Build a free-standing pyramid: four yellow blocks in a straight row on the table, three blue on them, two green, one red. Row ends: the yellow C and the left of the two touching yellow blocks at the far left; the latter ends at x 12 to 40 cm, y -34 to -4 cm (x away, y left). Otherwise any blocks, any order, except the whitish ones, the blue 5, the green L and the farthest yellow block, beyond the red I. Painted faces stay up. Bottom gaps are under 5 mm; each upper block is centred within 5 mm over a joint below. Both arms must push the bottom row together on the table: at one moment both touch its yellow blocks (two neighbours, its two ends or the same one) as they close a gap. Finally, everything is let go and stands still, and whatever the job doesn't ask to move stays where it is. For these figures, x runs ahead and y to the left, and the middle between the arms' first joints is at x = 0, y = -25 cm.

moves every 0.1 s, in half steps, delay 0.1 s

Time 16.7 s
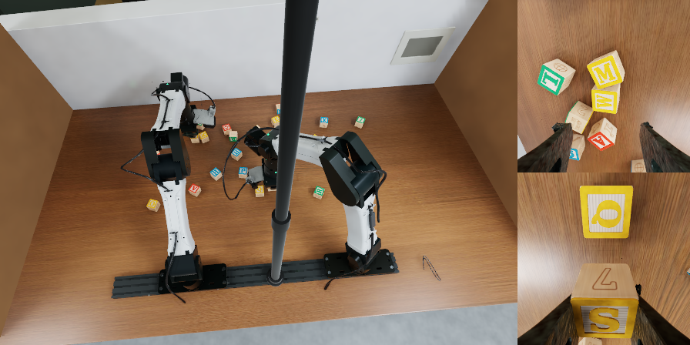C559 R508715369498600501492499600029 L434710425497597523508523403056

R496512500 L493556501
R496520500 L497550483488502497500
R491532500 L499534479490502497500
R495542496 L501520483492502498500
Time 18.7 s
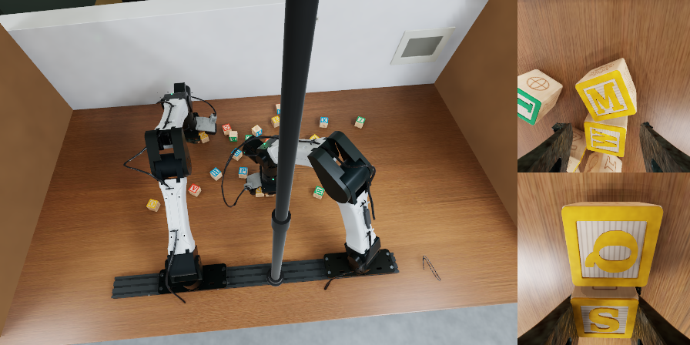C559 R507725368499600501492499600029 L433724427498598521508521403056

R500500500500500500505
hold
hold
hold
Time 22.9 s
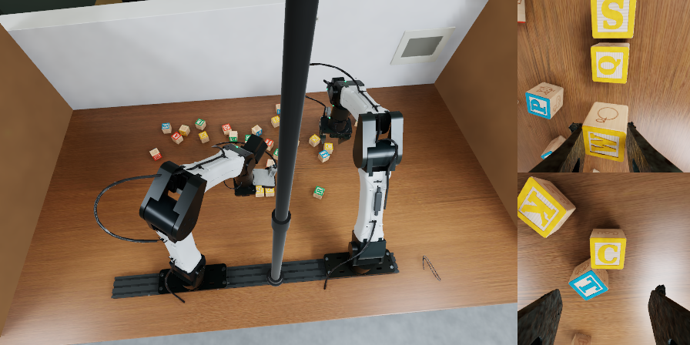C559 R566712409501600501600499494056 L486715365498598518508518402032

R500496504 L499496502
R500496504 L499496502
R500496504 L499496502
R500496504 L502496501
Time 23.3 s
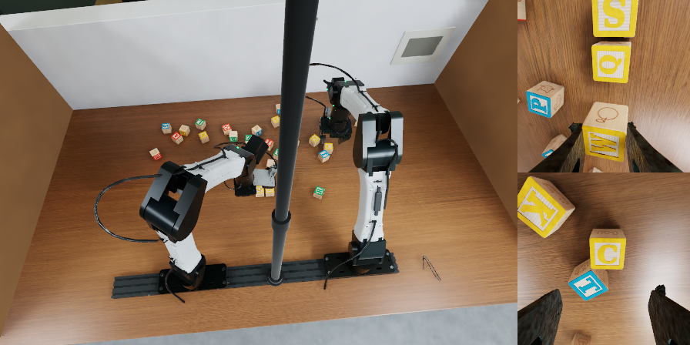C559 R566712409501600501600499494056 L485715365497598519509519402032

R500496504 L502496501
R500496504 L502496501
L502496501
L502496501
L502496501
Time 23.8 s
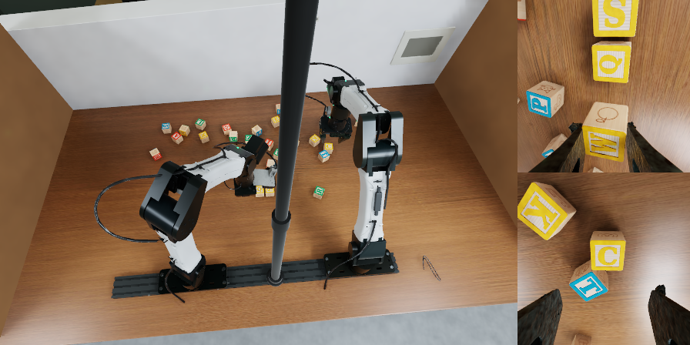C559 R566712409501600502600499494056 L485715365497598519509519402032

L502496501
R502528505 L502498501
R505556513500502500500 L502500501
R504552506 L504510502
R503538488494502499500 L504522500500502500490
R501516485494500499500 L508534497
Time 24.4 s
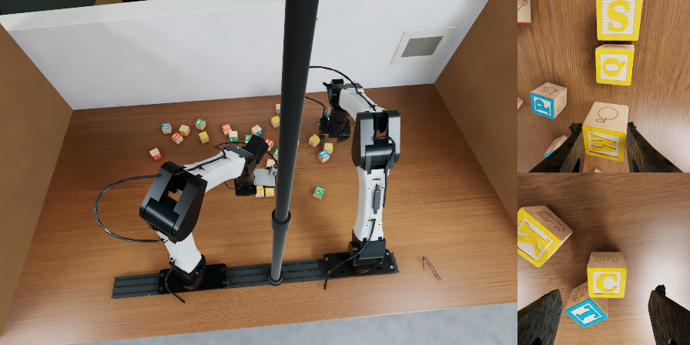C559 R566717413501600503600500493056 L486715366499598521509522403032

R500510487 L507546495495502502490
R500510487 L503552493493500505490
R500510487 L501556489490500506490
R500516487 L498544490491498505490
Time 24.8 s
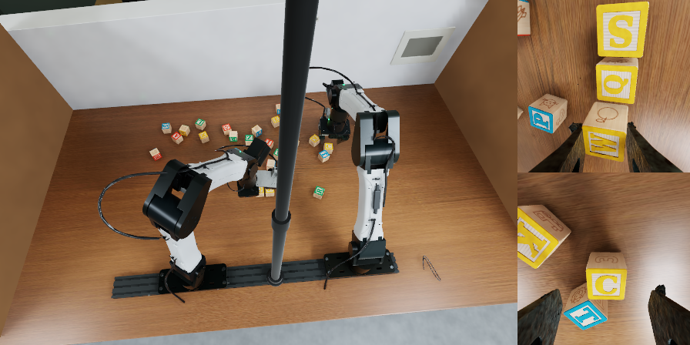C559 R566717412501600503600500493056 L488720366500597522508522403032

R501520489 L497534492494498504490
R500532496 L495524491494498504490
R499544497 L495522491493500505490
R501544494 L495522491493500505490
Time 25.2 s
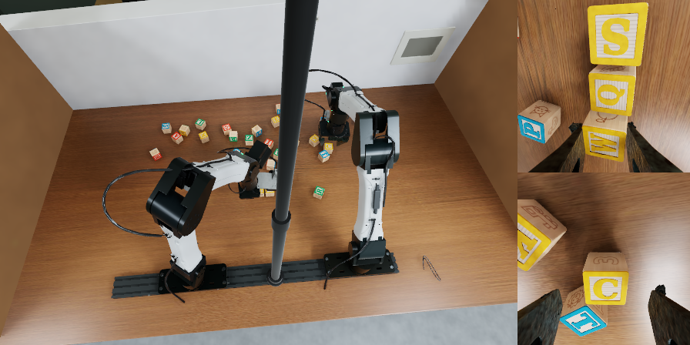C559 R566721412501600503600500493056 L489721366500597522508522403032

R500536491 L495522493493500505490
R500518496 L494516495494500504490
R499508497 L497508496
R499506497
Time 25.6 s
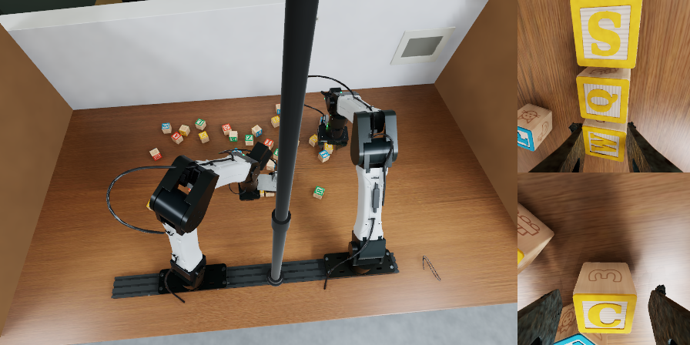C559 R566725411501600502600499493056 L488724365498598520508520402032

R499506497
R498504499
R498504499
R498504499
R498504499500500500490 L499498502500500500514
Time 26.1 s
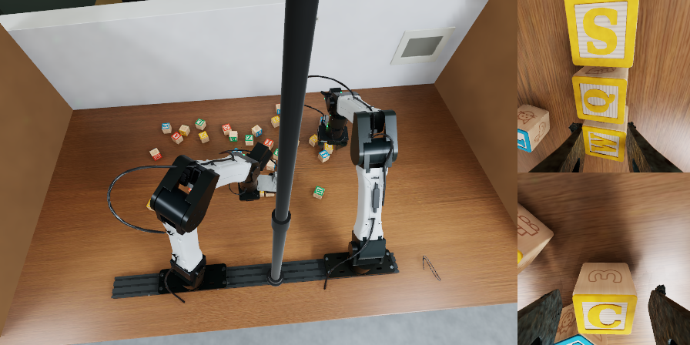C559 R566725411501600502600499493056 L488724365498598519508519402032

R499504497500500500490
R499502497500500500495 L501498503503500499496
L501498503503500499488
L501498503501500498495
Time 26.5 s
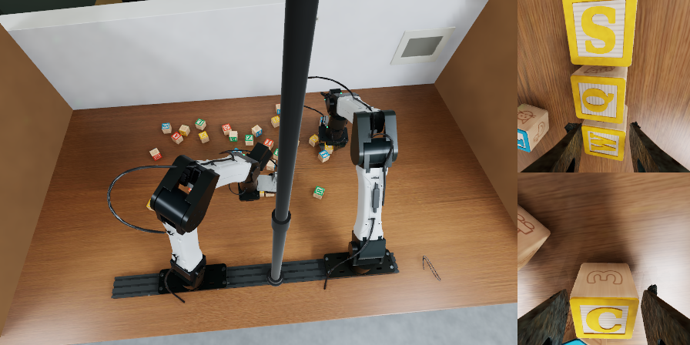C559 R566726411501600501600499493047 L488724365497598519508519402033

hold
hold
hold
R499498502500500500465 L501498503502500501523
R499498502500500500465 L501498503502500501523
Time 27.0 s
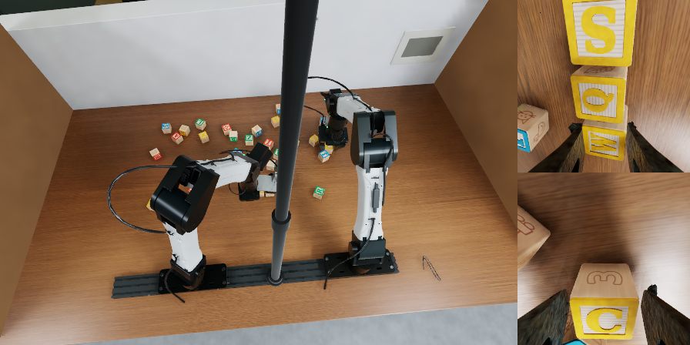C559 R566726411501600501600499493029 L488724365497598519508519402044

R499498502500500500484 L501498503502500501512
R499498502500500500484
R499498502500500500484
hold
R500462513509500500490 L491480509505498494500
R499426526515500501490 L482462518509494486500
